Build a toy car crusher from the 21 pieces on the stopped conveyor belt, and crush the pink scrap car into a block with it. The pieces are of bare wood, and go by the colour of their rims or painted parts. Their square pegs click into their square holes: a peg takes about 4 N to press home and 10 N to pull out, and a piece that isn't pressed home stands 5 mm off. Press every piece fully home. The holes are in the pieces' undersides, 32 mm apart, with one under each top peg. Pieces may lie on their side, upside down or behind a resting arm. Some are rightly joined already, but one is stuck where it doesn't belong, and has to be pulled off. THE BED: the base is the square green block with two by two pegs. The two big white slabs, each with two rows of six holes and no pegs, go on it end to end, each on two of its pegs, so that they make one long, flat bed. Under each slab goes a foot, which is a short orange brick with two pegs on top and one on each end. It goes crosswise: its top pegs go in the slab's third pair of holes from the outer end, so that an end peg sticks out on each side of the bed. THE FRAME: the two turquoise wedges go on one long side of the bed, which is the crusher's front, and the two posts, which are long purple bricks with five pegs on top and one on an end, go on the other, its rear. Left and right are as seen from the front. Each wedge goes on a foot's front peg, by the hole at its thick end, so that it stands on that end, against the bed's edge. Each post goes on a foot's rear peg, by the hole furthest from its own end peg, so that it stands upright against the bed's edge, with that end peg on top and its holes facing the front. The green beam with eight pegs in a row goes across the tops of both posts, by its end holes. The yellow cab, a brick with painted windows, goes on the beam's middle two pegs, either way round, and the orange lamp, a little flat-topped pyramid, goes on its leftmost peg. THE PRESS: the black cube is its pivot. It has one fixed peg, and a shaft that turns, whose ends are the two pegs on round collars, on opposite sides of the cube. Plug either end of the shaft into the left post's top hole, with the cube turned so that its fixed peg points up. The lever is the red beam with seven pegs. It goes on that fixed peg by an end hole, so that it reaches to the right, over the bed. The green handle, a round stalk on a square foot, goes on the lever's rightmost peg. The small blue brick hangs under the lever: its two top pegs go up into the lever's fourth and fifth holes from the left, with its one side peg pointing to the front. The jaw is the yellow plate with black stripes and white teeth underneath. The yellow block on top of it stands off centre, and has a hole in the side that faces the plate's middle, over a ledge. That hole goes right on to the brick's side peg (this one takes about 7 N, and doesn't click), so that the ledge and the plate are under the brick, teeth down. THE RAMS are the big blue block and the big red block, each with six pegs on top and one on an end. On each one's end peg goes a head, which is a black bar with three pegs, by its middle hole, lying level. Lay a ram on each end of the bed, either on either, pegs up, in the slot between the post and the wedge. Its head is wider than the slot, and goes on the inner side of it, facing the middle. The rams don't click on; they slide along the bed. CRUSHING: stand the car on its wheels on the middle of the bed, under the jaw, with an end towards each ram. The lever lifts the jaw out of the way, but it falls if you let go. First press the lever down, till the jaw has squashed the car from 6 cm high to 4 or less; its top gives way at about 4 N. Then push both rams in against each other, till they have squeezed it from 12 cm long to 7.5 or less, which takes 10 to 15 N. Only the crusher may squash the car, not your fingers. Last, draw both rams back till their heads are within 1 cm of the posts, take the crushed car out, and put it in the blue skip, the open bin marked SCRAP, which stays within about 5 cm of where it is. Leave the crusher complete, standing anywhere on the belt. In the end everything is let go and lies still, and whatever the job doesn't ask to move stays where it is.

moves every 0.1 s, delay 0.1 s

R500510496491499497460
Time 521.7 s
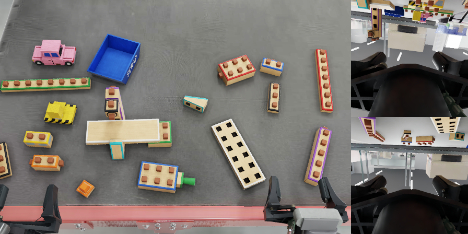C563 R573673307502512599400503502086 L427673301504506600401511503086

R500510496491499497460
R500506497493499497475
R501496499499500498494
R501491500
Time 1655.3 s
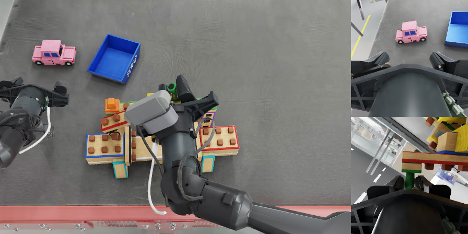C563 R503636343493520598417553483018 L419684371487555582598521502075

R486488499504491500500 L495501497499497498500
R486488499504491501500 L495501497499497498500
R486487499505491501500 L495501497500497499500
R486487500504491501500 L495500498500496498500
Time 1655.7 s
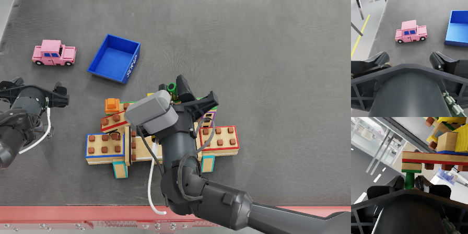C563 R503636343493520598417553483018 L419684371487556582598521501075

R486488500504491501500 L495500498500496498500
R486487499505491501500 L495500497500496498500
R486487499504491501500 L494500498500496498500
R486488499504491501500 L495500498500496498500
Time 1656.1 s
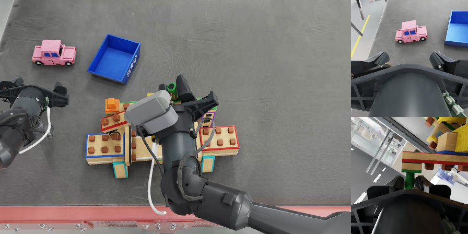C563 R503636343493520598417553483018 L419684371487556582598521502075

R486487499505491501500 L495500497500496499500
R486487500504491501500 L495499498500496499500
R486488500504491501500 L495498498500496498500
R486487499505491501500 L494498498500496499500
R486487499504491501500 L494498498500496499500
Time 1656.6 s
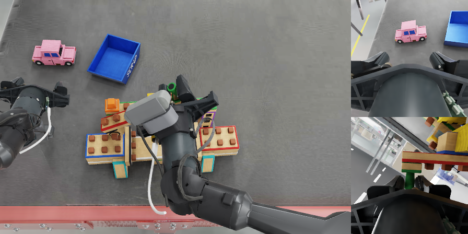C563 R503636343493520598417553483018 L419684371487556582598521501075

R486488499504491501500 L494498498501496499500
R486487499505491501500 L493497498501496498500
R486487500504491501500 L493498498501496498500
R486488499504491501500 L494498498500496499500
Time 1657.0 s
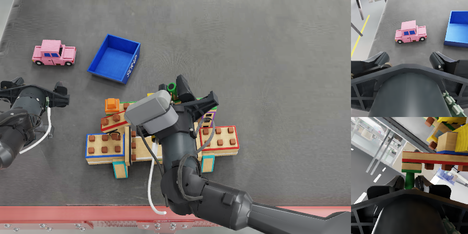C563 R503636343493520598417553483018 L419684371487555582598521501075

R486487499505491501500 L494499498500496498500
R486487499504491501500 L494499498500496499500
R486488499504491501500 L493498498500496499500
R486487500505491500500 L494498498501496498500
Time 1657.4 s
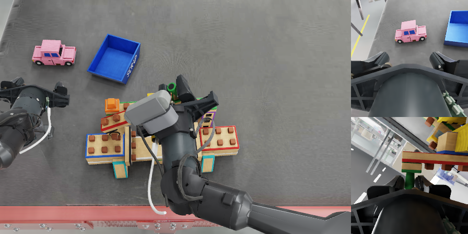C563 R503636343493520598417553483018 L419684371487556582598521501075

R486487499504491501500 L494498498501496499500
R486488499504491501500 L494498498501496498500
R486487500505491501500 L494499498500496499500
R486487500504491501500 L494499497500496498500
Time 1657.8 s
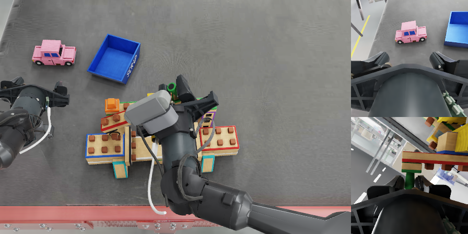C563 R503636343493520598417553483018 L419684371487555582598521501075

R486488499504491501500 L494499497500496499500
R486487499505491501500 L493499498500496499500
R486487499504491501500 L494499498500496499500
R486488499504491501500 L494499498500496498500
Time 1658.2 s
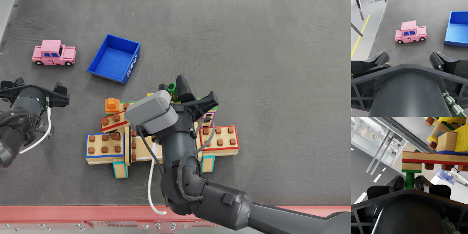C563 R503636343493520598417553483018 L419684371487555582598521501075

R486487500505491501500 L494499498500496498500
R486487500504491501500 L494498498500496498500
R486488499504491501500 L493498498500496499500
R486487499505491501500 L494498498500496499500
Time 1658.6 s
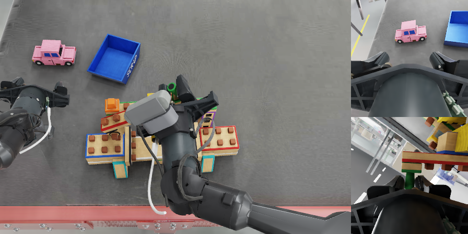C563 R503636343493520598417553483018 L419684371487556582598521501075

R486487500504491501500 L494498498501496499500
R486488499504491501500 L493498498501496498500
R486487499505491500500 L493498498501496498500
R486487499504491501500 L494498498500496498500
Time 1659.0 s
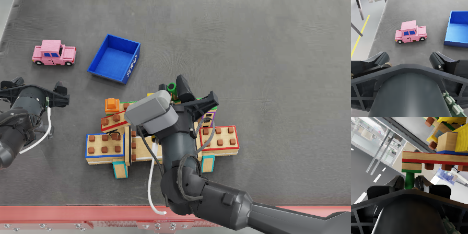C563 R503636343493520598417553483018 L419684371487555582598521501075

R486488499504491501500 L494499497500496498500
R486487500505491501500 L494499498500496499500
R486487500504491501500 L494498498500496499500
R486488499504491501500 L494498498500496499500
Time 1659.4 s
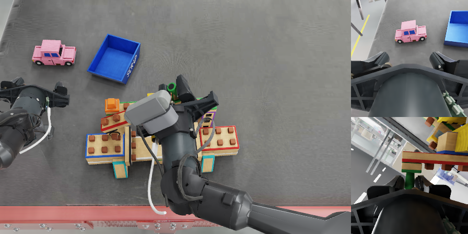C563 R503636343493520598417553483018 L419684371487556582598521501075

R486487499505491501500 L494498498501496499500
R486487499504491501500 L493498498501496498500
R486488500504491501500 L493498498501496498500
R486487500505491501500 L494499498500496499500
